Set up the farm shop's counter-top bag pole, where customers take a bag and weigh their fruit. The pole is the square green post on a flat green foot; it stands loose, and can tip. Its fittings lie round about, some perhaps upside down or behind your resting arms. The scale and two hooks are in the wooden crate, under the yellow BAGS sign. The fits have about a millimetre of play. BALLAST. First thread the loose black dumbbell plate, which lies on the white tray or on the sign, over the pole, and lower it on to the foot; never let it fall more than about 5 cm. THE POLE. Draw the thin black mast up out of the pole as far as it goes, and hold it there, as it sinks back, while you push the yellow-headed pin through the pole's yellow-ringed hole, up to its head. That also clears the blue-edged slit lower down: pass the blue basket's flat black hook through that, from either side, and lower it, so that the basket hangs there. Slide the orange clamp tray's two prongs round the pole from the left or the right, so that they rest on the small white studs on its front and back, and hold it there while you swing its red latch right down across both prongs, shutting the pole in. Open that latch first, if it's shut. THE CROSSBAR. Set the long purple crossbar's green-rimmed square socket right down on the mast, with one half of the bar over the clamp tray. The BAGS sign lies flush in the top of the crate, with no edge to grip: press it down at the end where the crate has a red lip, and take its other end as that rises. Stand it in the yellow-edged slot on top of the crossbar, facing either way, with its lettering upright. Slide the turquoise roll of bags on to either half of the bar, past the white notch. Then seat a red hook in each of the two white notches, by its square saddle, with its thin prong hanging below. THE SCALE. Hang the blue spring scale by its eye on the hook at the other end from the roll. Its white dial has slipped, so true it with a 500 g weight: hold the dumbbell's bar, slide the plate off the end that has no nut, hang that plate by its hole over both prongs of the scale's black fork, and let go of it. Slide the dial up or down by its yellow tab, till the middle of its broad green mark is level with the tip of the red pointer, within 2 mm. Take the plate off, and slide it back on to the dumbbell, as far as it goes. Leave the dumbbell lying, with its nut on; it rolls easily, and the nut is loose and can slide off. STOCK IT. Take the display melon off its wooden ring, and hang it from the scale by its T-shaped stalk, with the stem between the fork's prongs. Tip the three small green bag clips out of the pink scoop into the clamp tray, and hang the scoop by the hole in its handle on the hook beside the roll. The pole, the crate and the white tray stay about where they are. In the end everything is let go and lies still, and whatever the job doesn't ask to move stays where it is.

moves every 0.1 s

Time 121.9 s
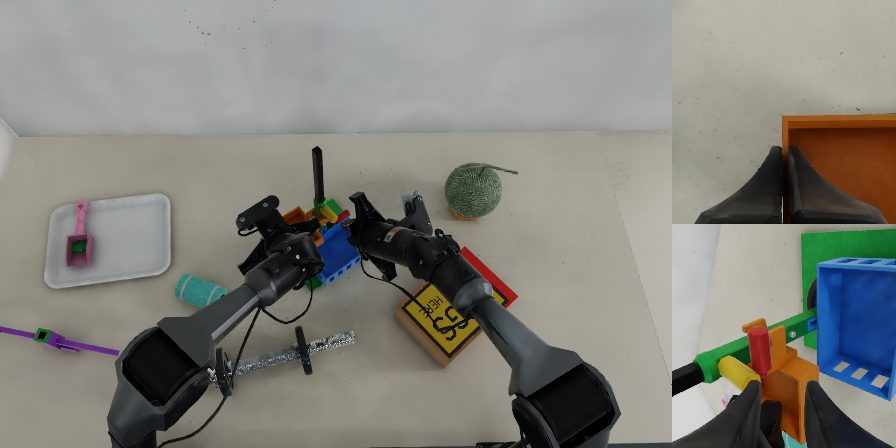C564 R506715351449571549538570439024 L468731354468582548581497559003

L499507497498502503498
L498506496498502502498
L498505497498501502498
L499504498
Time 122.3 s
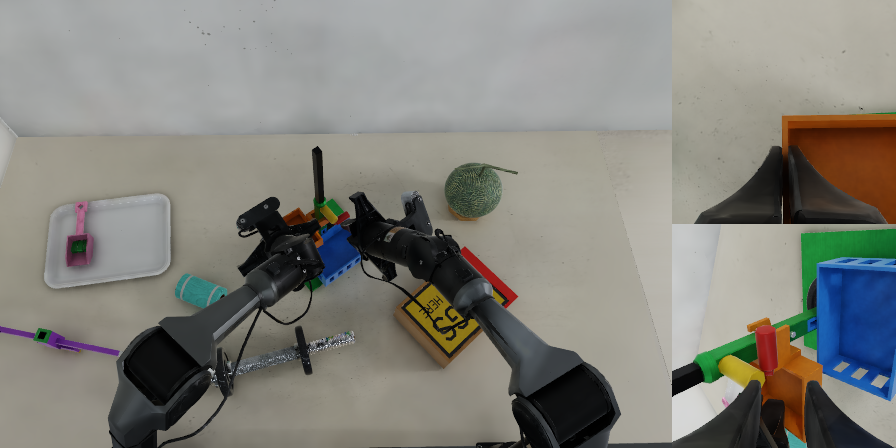C564 R506715351449571549538570439024 L468733353468582547581498558003

L500502498
L500502498
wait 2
L500499499
L500497499
L499495499
L499493499
L495494497
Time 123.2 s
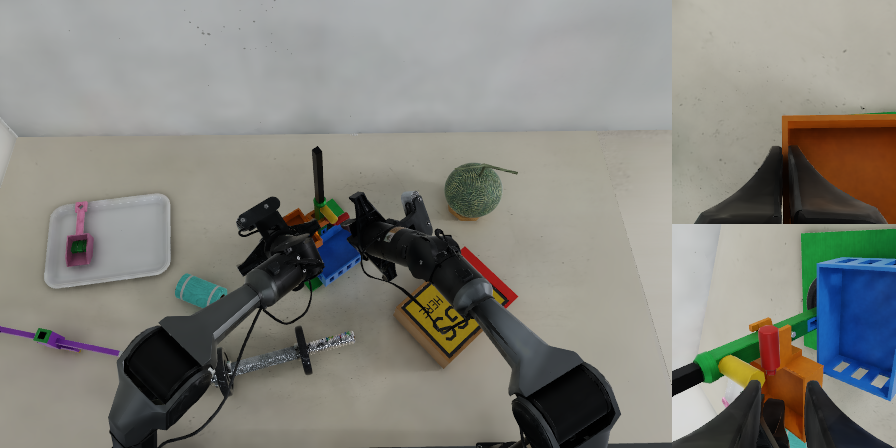C564 R506715351449571549538570439024 L467733353468582547582499558003

L492494494
L488494491
L487494490
L488494491
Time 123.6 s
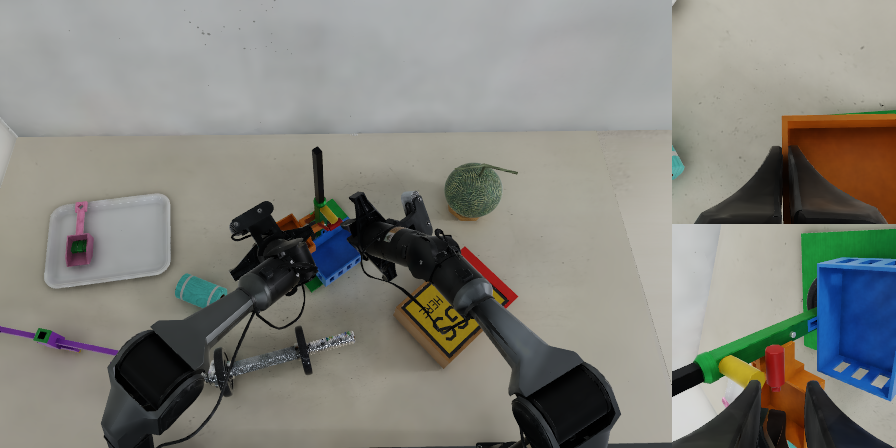C564 R506715351449571549538570439024 L464733350466582545582502558003

L491493494
L492493496
L492492498
L491492498502498498498
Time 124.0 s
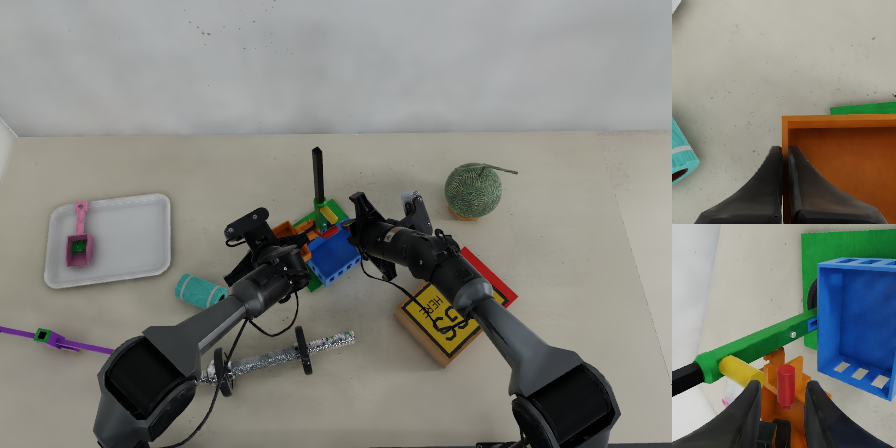C564 R506715351449571549538570439024 L462733347467583545583503556003

L490491498502498499498
L491491499503498499498
L494491501503498498498
L496491503503498498498
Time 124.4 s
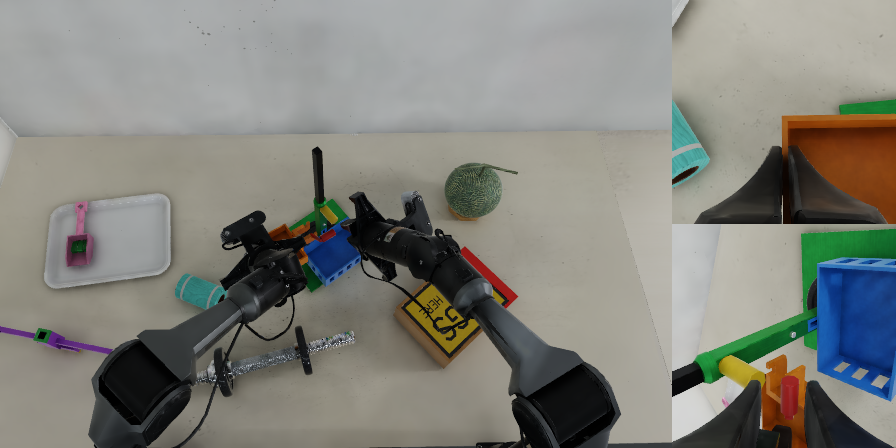C564 R506715351449571549538570439024 L461733346466583545583504556003

L497491504503498498498
L496492504503498498498
L497492504503498498498
L497493503502498498498
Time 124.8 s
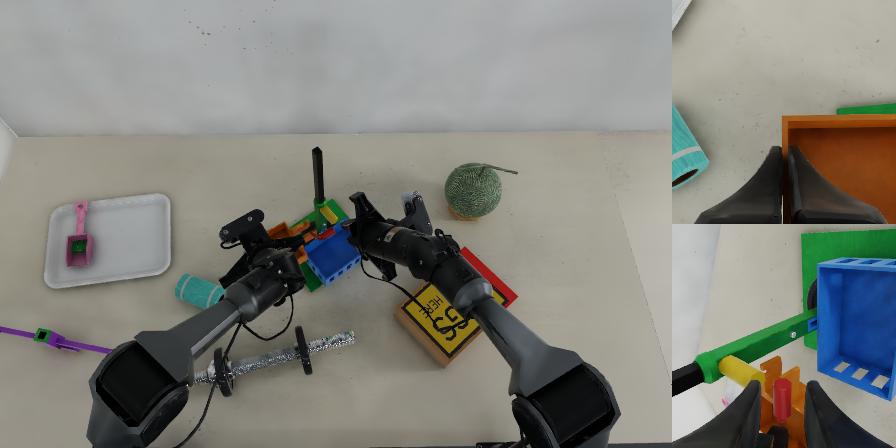C564 R506715351449571549538570439024 L460732346467583546583502556003

L498496502
L499498501
hold
hold
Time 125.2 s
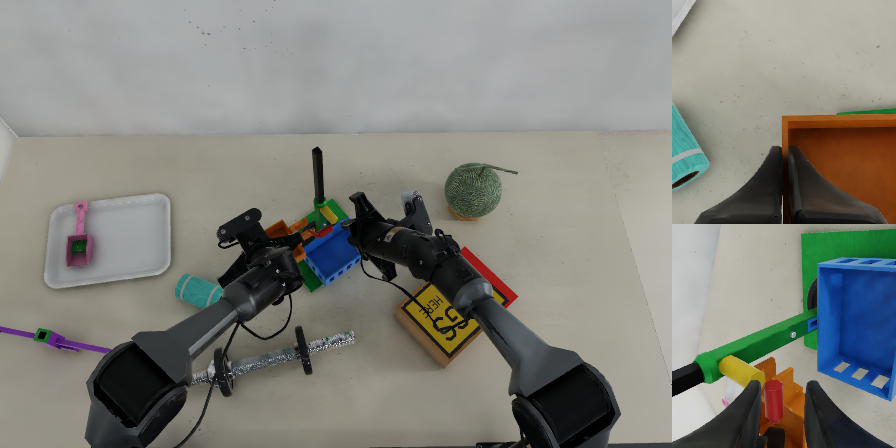C564 R506715351449571549538570439024 L460731347467582546582501557003

hold
L502499501
L504499500500499500498
L506499501500498500498
L506500501
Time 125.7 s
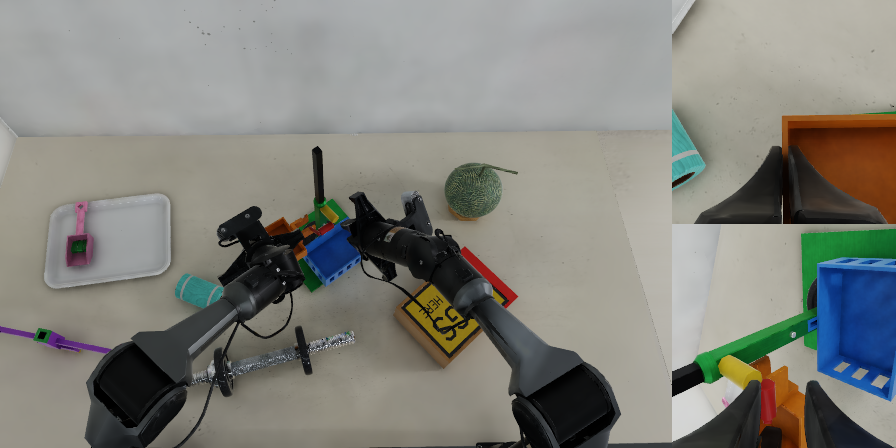C564 R506715351449571549538570439024 L460730347467582547582500558003

L505502501500497500498
L508502501500497499498
L509502501500497499498
L510501501
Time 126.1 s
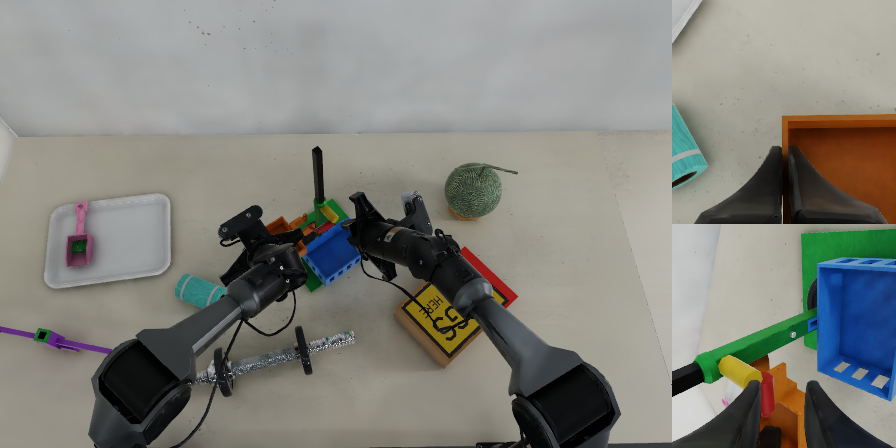C564 R506715351449571549538570439024 L460730347465582545580501560003

L511501501500497498498
L512501502501497497498
L511501502501498497498
L510500502501498497498
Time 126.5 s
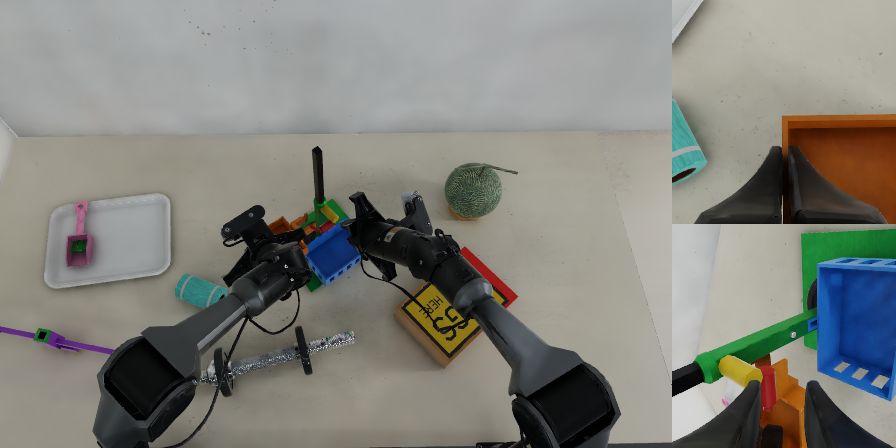C564 R506715351449571549538570439024 L461731348463582544579502561003

L509499501
L509499501
L508500501
L508500501
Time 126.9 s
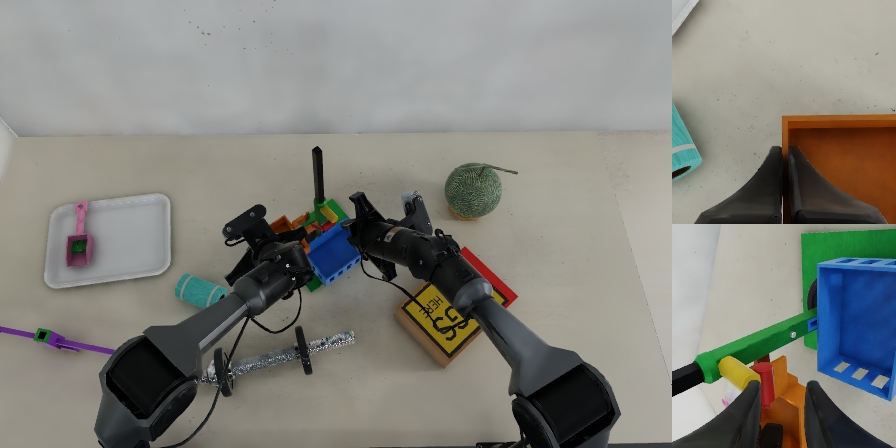C564 R506715351449571549538570439024 L462731348464582544579501562003

L506500500
L503500500
L502499500
hold
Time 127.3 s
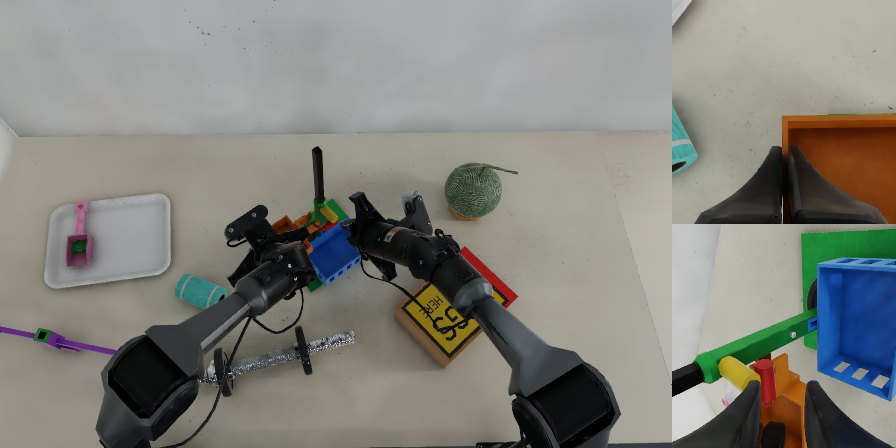C564 R506715351449571549538570439024 L463731348464582544578500563003

hold
L502498501
L503497502
L504497503
L505497503
L505497504
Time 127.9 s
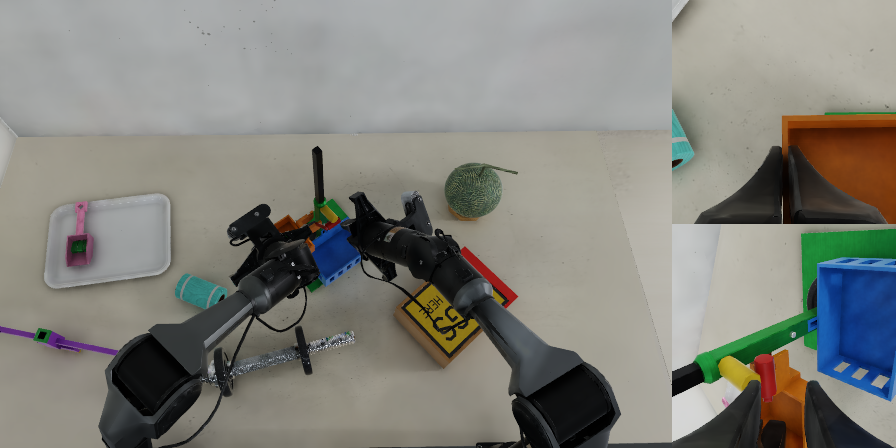C564 R506715351449571549538570439024 L464731348464582544578500563003

L505497504
L506497505
L506497506
L505497505
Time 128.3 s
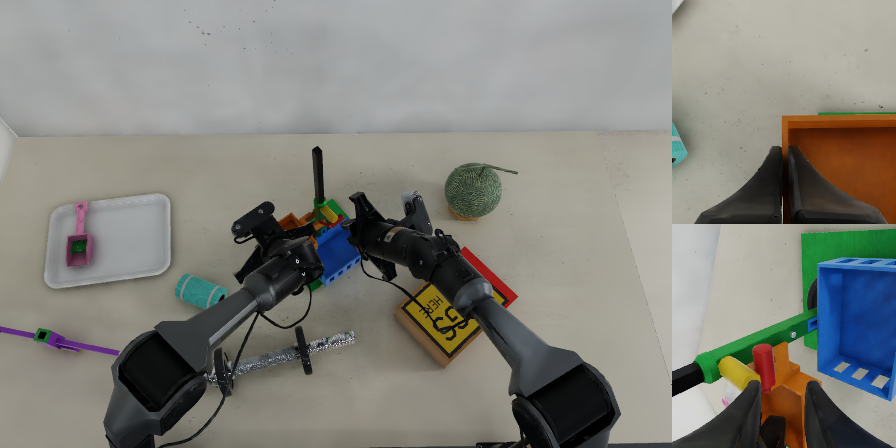C564 R506715351449571549538570439024 L466731349464582544578501563003

L506497506
L507497506
L506497505
L505497505
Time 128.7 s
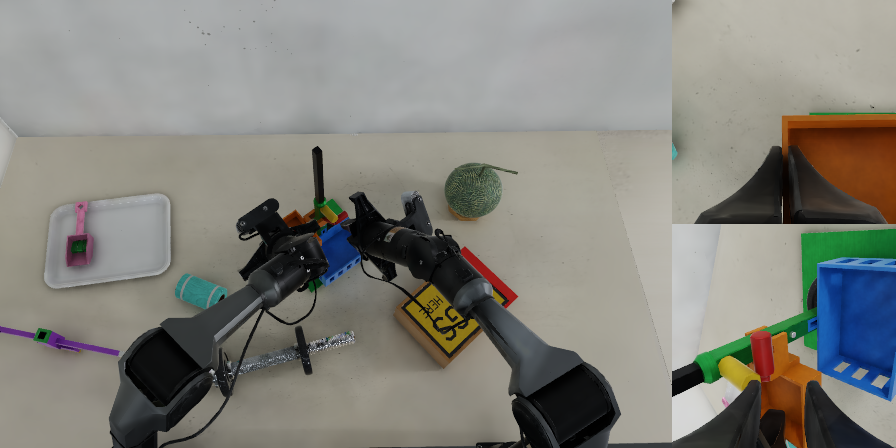C564 R506715351449571549538570439024 L468731351464582544578500563002

L506497505
L505497505
L505498505
L505498505
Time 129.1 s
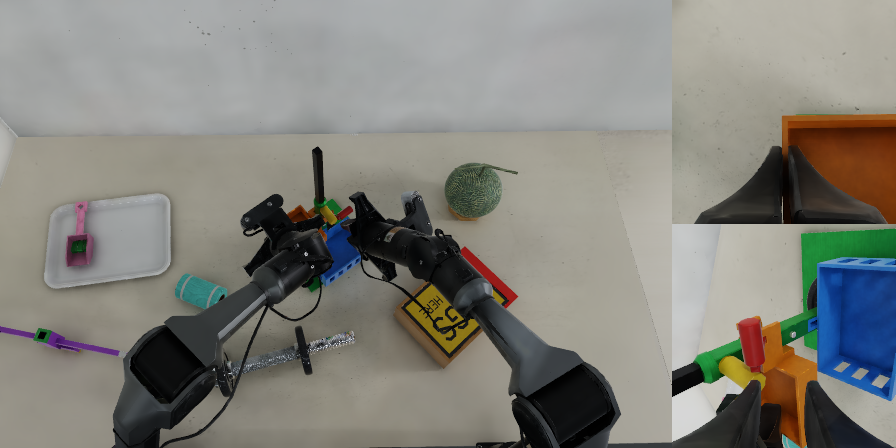C564 R506715351449571549538570439024 L470729353465582545577498563002

L503501503
L501507501498502502498
L500510501
L500512502
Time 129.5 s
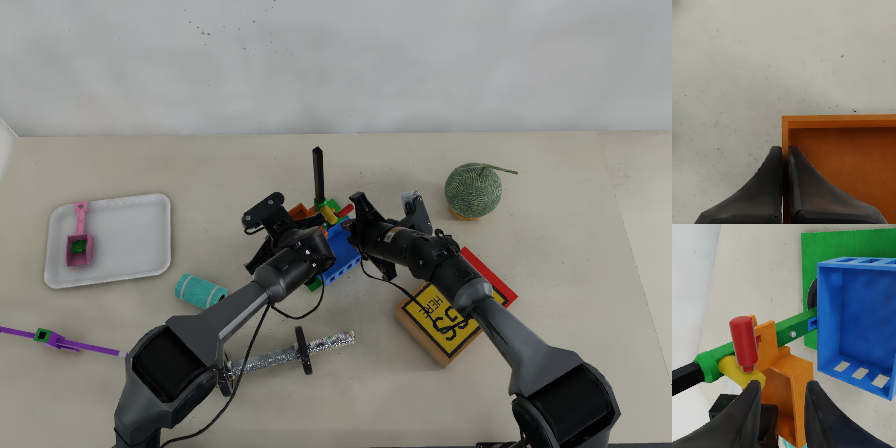C564 R506715351449571549538570439024 L470728353465582545577498564003

L501514502
L500500500500500500498
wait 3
R502500504500498500500 L500505501
R505501508500496500500 L500508501
R507501510500495499500 L500510501
R506499511501494499500 L499513501
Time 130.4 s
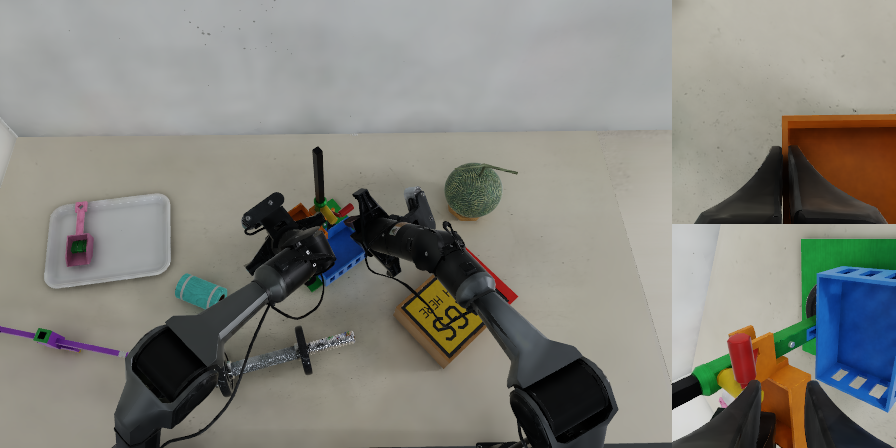C564 R508716354448571547540569440024 L470729353465582545576498564003

R503498507501495500500 L499513501
R503498507500495500500 L499514502
R502498507500495500500 L499515502
R503498507500495500500 L499515502
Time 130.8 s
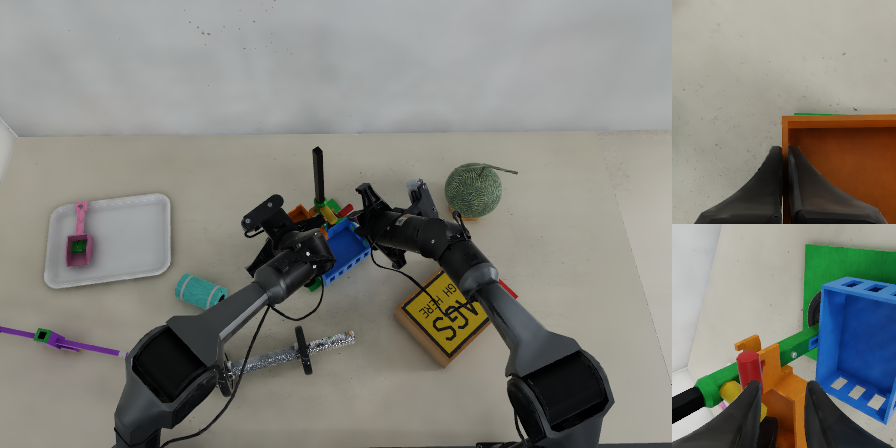C564 R509716356446571545543570443024 L470730353465582545576496565003

R503498507500495500500 L499516502
R503498507500495500500 L499517503499502502498
R503498507501495500500 L499517503499502502498
R502498504501496500500 L498516503499502502498
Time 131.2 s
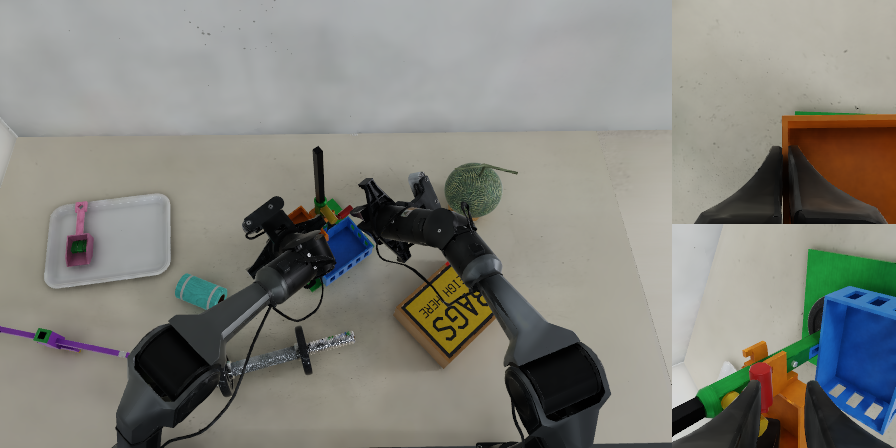C564 R511716359444571543546570445024 L471731353465582545575497566003

R500497502 L498513502499502502498
R499497501 L498512502499502502498
R498496500 L498511502499502502498
R499497500 L498511502499502502498
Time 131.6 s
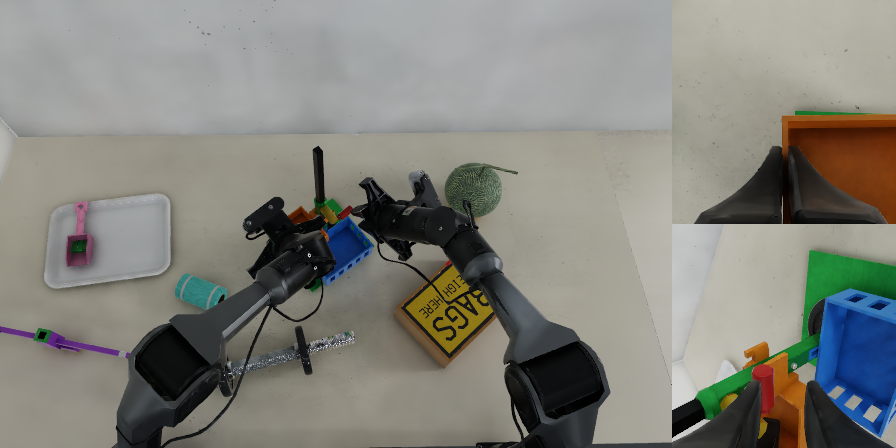C564 R511716359444571543547570446024 L471732353465582545576497565003

R499497500 L498511502499502502498
R499497500 L498510502
R499498500 L498505501
L499502500
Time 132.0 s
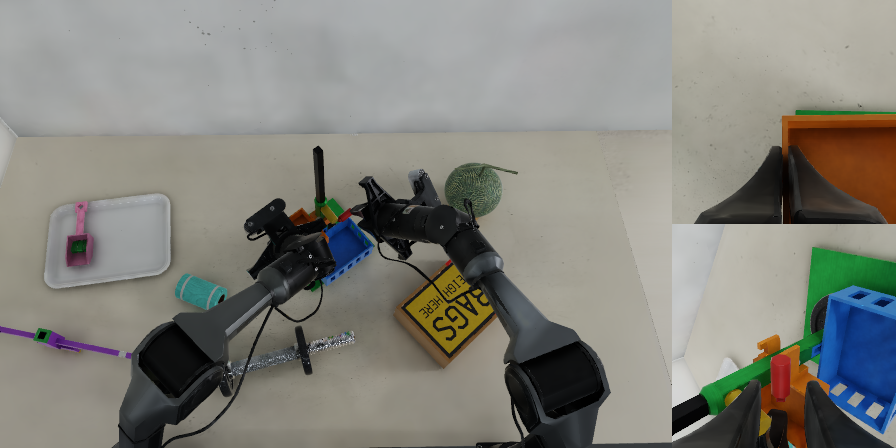C564 R510716359443571542547570446024 L471734353465582545576497565003

hold
hold
R495505503 L498501499
R490510507 L497501499
R486513509500500499500 L497501499
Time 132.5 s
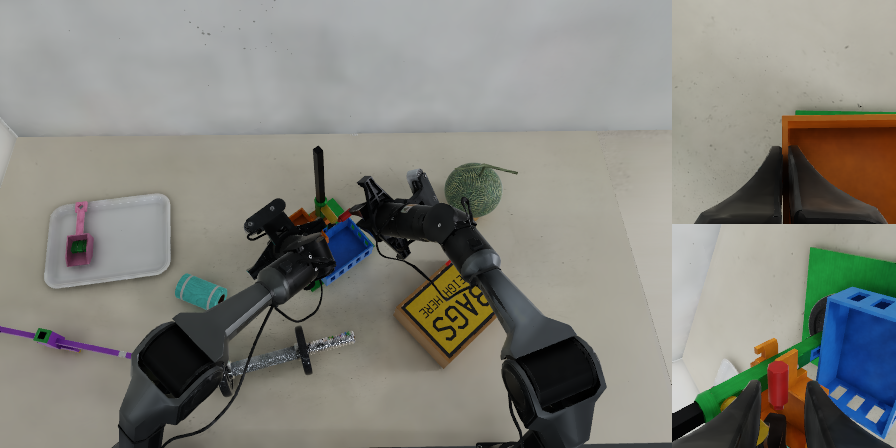C564 R509718360443571542547569445024 L470734353465582545577497564003

R485514511 L497501499
R488509509 L498501498
R492506508 L498501498
R494504506 L498501498
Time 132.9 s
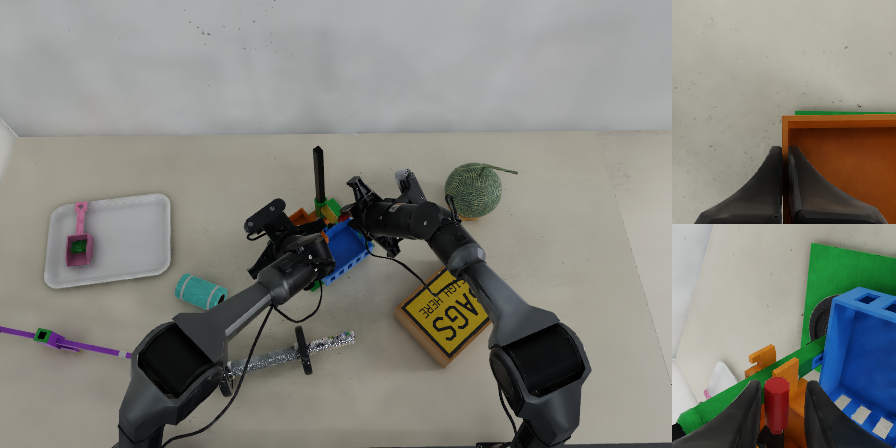C564 R506722362444572541548569446024 L470734353465582545577497564003

R495503506 L498501498
R496501504 L498501498
R497499503 L498501498
R497498502502501500485 L498501498
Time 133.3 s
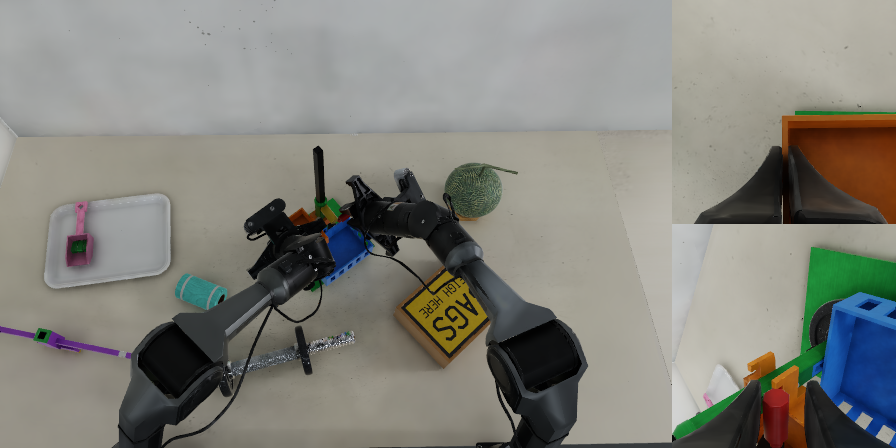C564 R505723363444572541548569445021 L470734353465582545577497564003

R498498502502501500485 L498501498
R498498501501501500493 L498501498
L498501498
L498501498
L498501498
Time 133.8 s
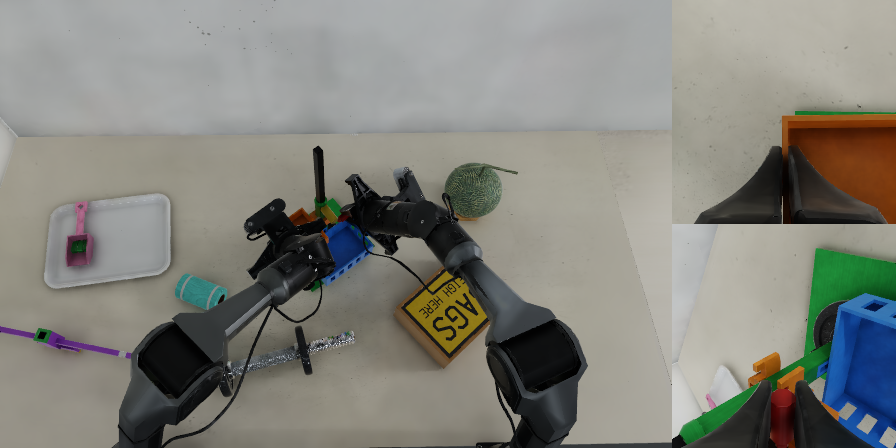C564 R505722364444571542548569446013 L470734353465582545577497564003

R495496504501500500506 L498501498
R492493508 L498501498
R488491513 L498501498
R487492514 L498501498
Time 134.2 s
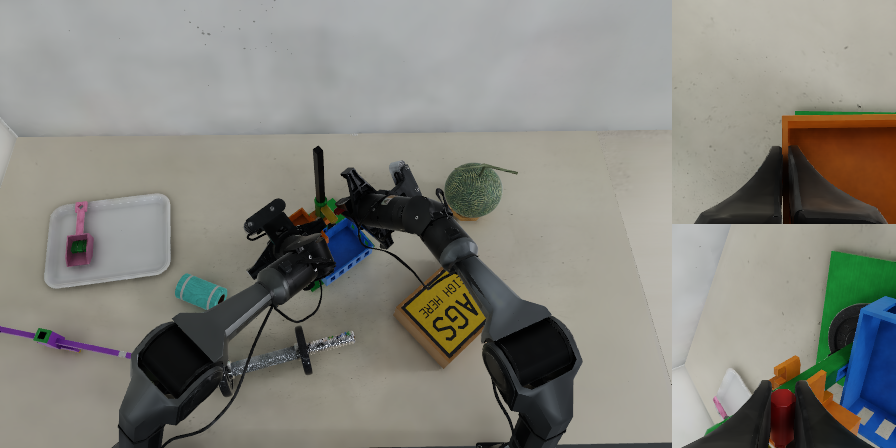C564 R502720367444570544547570447013 L470734353465582545577497564003

R487497514 L498501498
R488500514 L498501498
R488504513 L498501498
R487507514 L498501498
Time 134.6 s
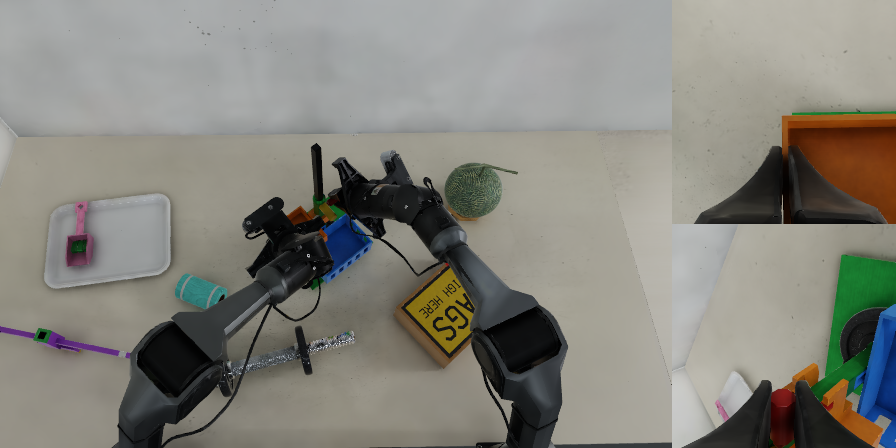C564 R499719371444571543548570447013 L470734354465582546576496565003

R487511515 L498501496
R487515516 L500501495
R489521515 L503501494498502501498
R490526514 L504501493498503501498
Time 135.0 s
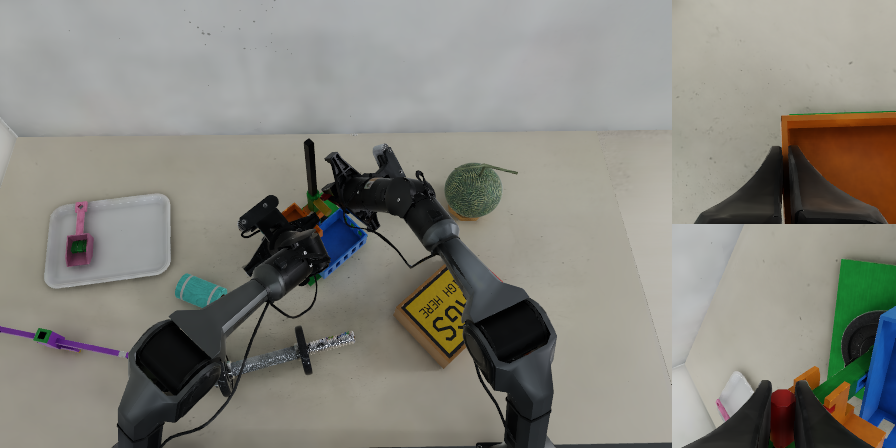C564 R496719374443571543549570449013 L468734355464581546574495567003

R493531512 L506502492498504501498
R497535508498502500500 L507502492497504501498
R502535499495501499500 L507502491497504501498
R506531496494500498500 L507502491497503501498
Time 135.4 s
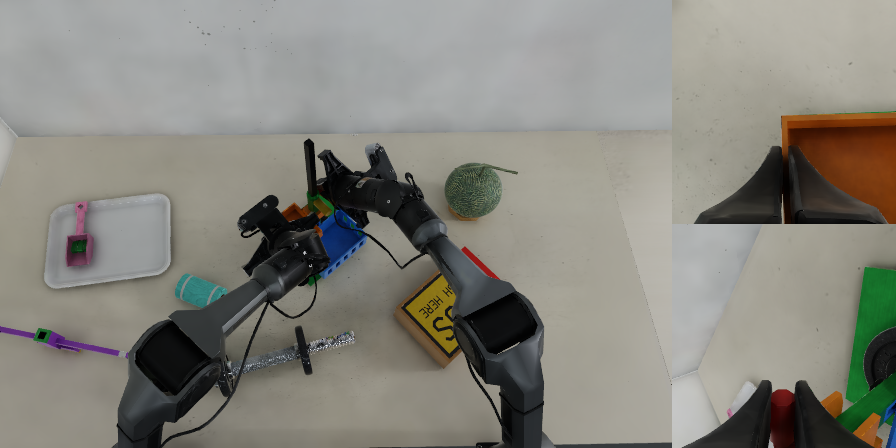C564 R492722378442567547545574451013 L468734355464581546575496566003

R508532493493500497500 L506502492498503501498
R509533492493499497500 L505501493498503501498
R509532492493499497500 L503501495
R509529493494499498500 L501501497
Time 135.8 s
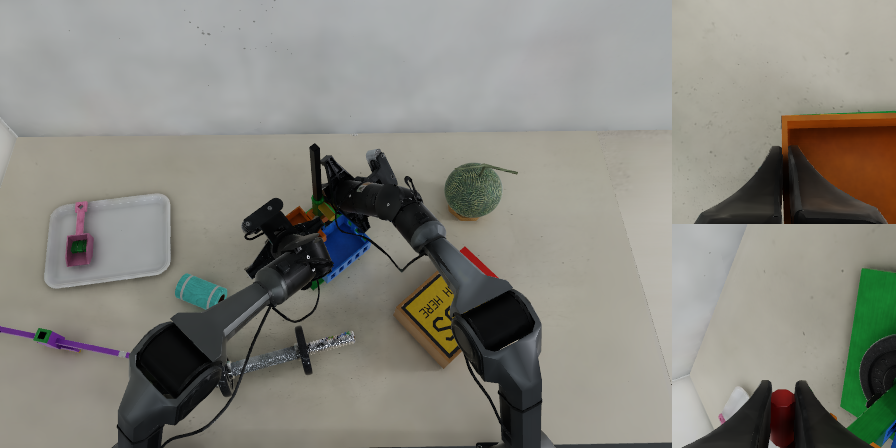C564 R493727378443568546546573449013 L469734354465582546577497564003

R508525493495499498500
R507520494495499498500
R507516494495499498500
R507516494495499498500
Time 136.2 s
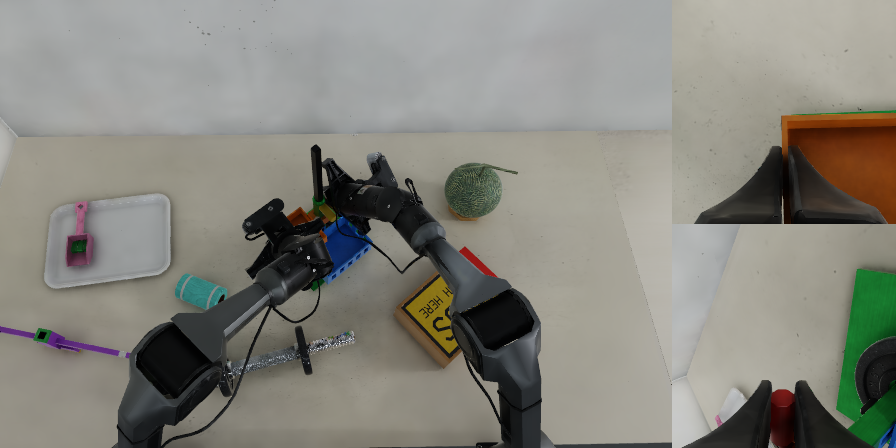C564 R493729377443568546546573449013 L470734354465582546577497564003

R506516494495499498500
R506516494495499498500
R506516494495499498500
R506515494496499499500
R506514496496499499500
R506513496497499498500
R506513496497500498500
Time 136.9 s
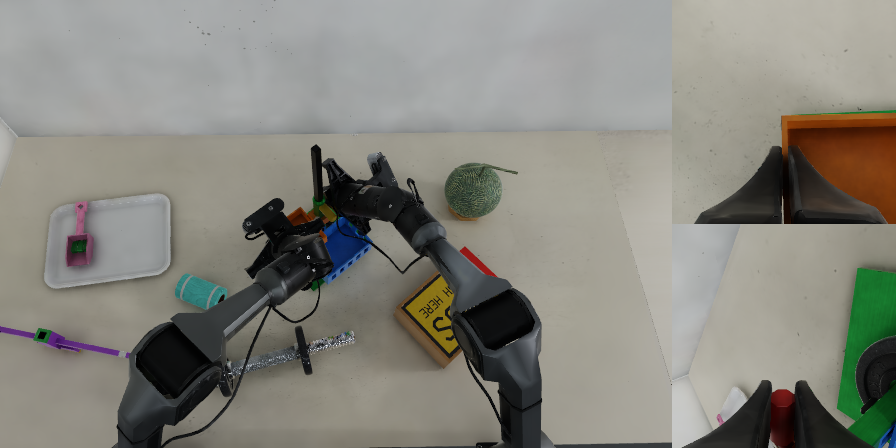C564 R493729377443568546545573449013 L470734354465582546577497564003

R506513496496500498500
R503506498498500499500
R499499500500500500500
R500500500500500499514
R500500500500500499511
R500499500500500500505
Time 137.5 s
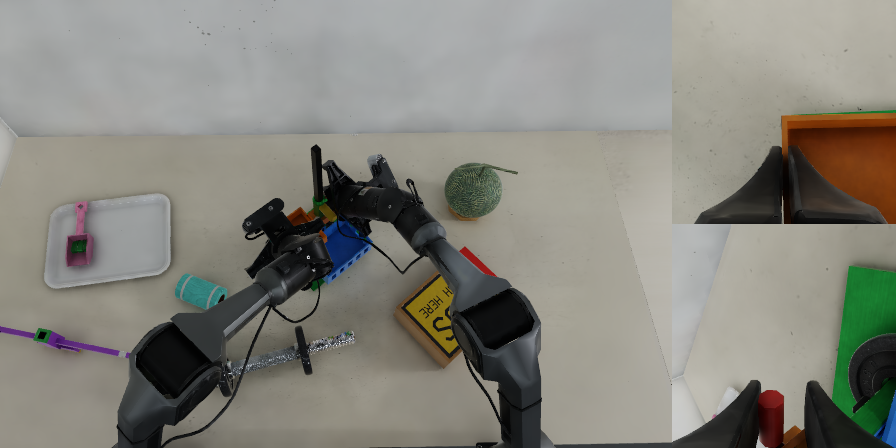C564 R494730377443569545546572447024 L470734354465582546577497564003

R499496501
R499496501
R499496501
R507490495
R514482491
R519477486
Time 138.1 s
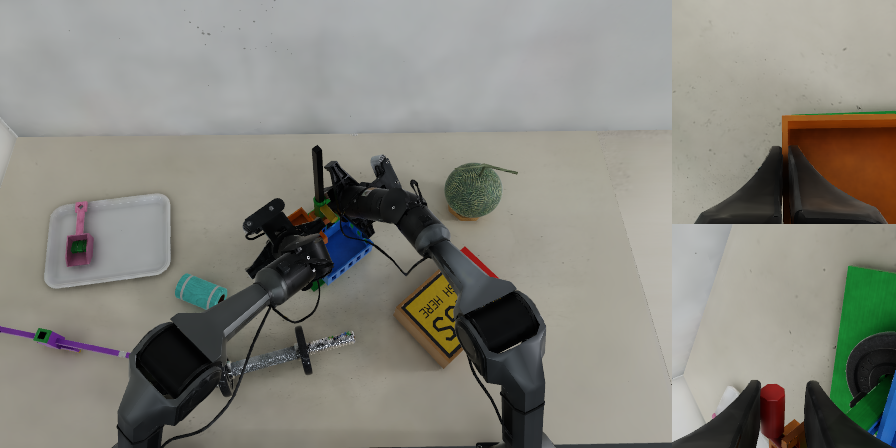C564 R496728375444569545546572447024 L470734354466582546578497563003

R521473485
R514479490
R506483497
R501486501503500500500
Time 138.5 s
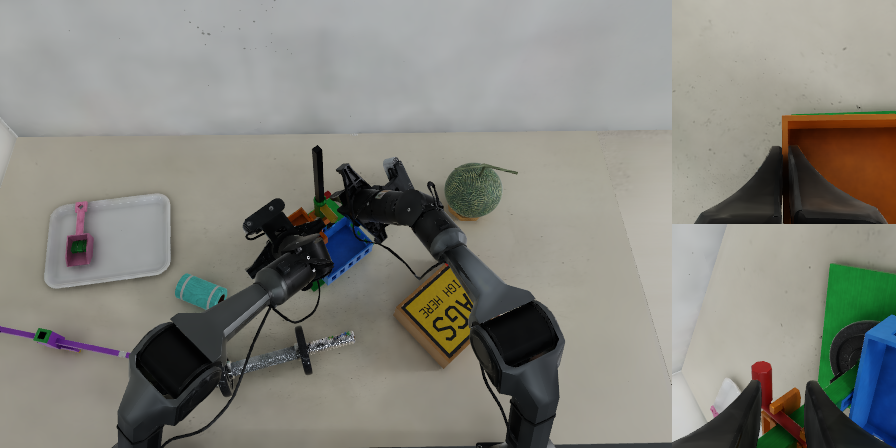C564 R501726371444571543546570446024 L470734354466582546578497563003

R500488502503500500500
R499487502503501501500
R499486503503501501500
R499488503503501501500
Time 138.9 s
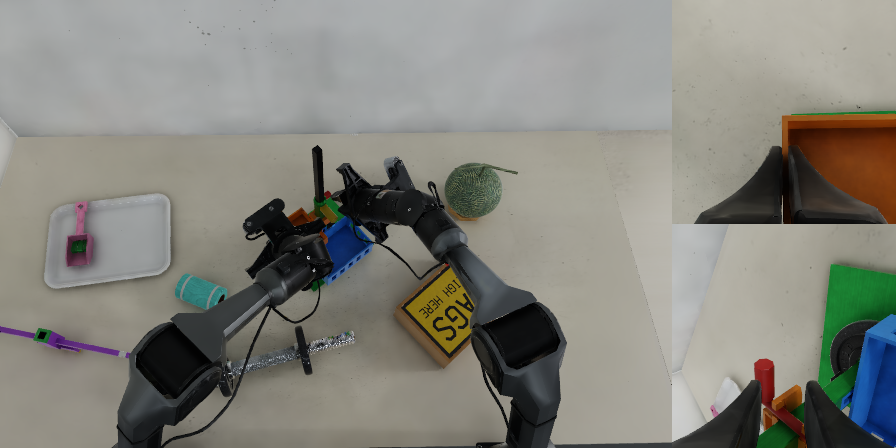C564 R501724371444571543547570446024 L470734354466582546577497563003

R499492502
R498494502
R498496502
R499497502
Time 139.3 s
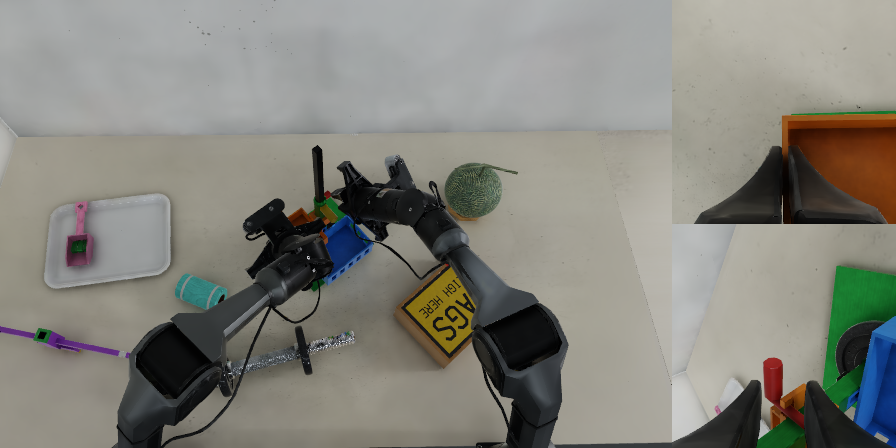C564 R501723372444570545546571447024 L470734354466582546577497563003

R499498502
hold
hold
hold
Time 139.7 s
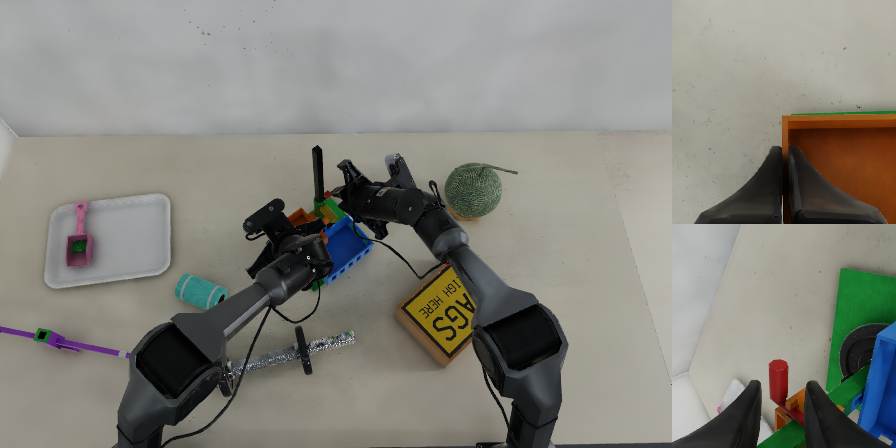C564 R501722372444569545546572447024 L470734354466582546577497563003

hold
L496500500500502500498
L493500499500504500498
L491501498500506500498
L489500499500507501498
L488500499500508502498
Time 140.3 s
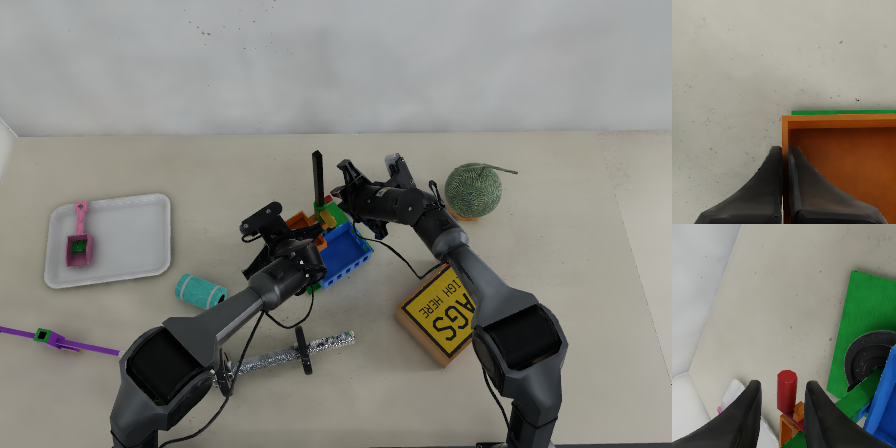C564 R501722372444569545546572447024 L470735352470582548581495558003

L486500500500507502498
L485500500500507502498
L483500499500506502498
L485500500500503502498
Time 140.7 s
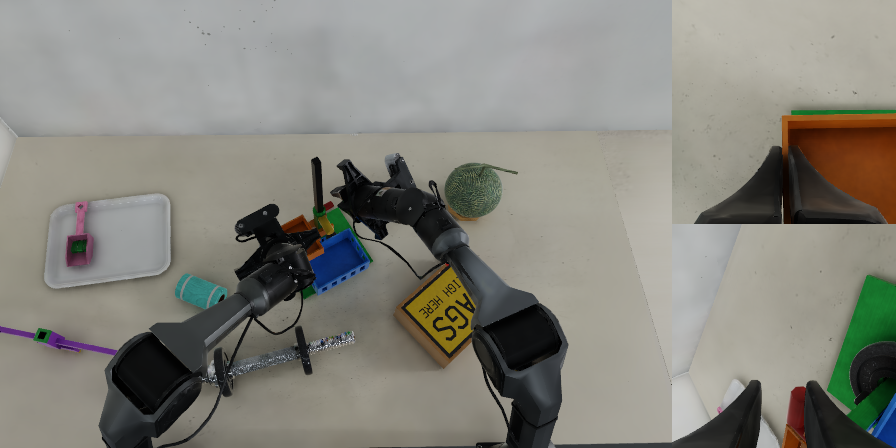C564 R501722372444569545546572447024 L468735352475583551586495550003

L483501500500503502498
L482501500500503503498
L482501500500502503498
L484500501500500503498
